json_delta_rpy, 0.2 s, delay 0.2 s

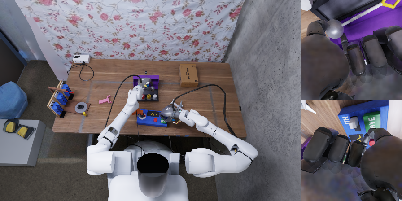R 384 -104 79, 0 -1 -100, -85 -52 0, 0, tips -48 -160 222, -50 -164 224, -21 -142 134, -1 -145 130, 17 -145 120. L 660 -19 73, 2 -21 -98, 98 17 -2, 35, tips -78 145 216, -79 193 217, -35 150 115, -16 152 116, 7 158 113. Camera -142 16 1306, 49 -2 -87, 0 -100 2

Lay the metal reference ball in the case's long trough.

{"left": {"position": {"x": 0.5, "y": 0.3, "z": -6.0}, "grip": 0.00}}
